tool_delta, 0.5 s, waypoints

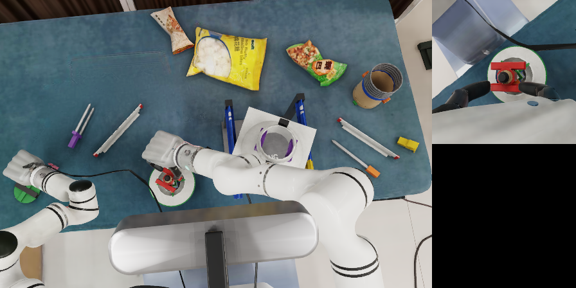R -122 943 141, 3 90 -44, -85 26 46, 37, tips 1 97 122, -13 130 148, -18 69 92, -34 75 80, -50 77 69. L -498 1055 172, 9 99 15, -88 1 48, 30, tips -1 97 120, 17 124 146, 21 69 88, 37 74 78, 53 78 69. Camera 1119, 0 97 23, 100 0 0

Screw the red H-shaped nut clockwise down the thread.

R501506517500498500507t500500500i500499500 L500500500500500500498t500500500i500500500m500500500
